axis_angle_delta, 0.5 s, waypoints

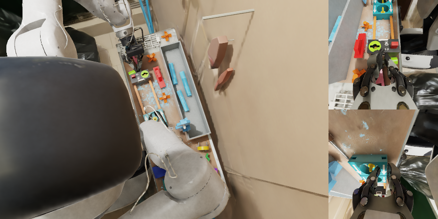R 187 35 21, -1 10 -99, -100 -7 0, 19. L 195 322 44, 7 -87 -50, -100 -8 0, 0. Camera 216 -62 1056, 5 18 -98, 97 -25 0

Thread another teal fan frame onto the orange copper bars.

right position: 0.0 0.0 0.0; rotation: 0.31 -0.02 0.95 0.1; gripper: 0.0
left position: 0.1 -1.0 0.0; rotation: -0.55 -0.83 -0.11 0.1
